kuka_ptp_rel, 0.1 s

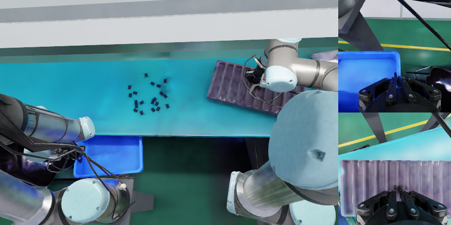R joints 78 -84 127 -133 -90 4, 451 -264 68, 0 0 -100, 27 96 0, 12. L joints 110 -73 148 -145 -89 14, 165 509 -78, -33 -11 -94, -12 99 -7, 5. Camera 2 3 867, 38 10 -92, 4 -99 -9

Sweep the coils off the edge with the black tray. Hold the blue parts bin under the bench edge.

R: GRIP(0.1)
L: PTP_REL {A1 0.05, A2 0.11, A3 -0.10, A4 0.04, A5 0.02, A6 0.11}
L: GRIP(0.3)
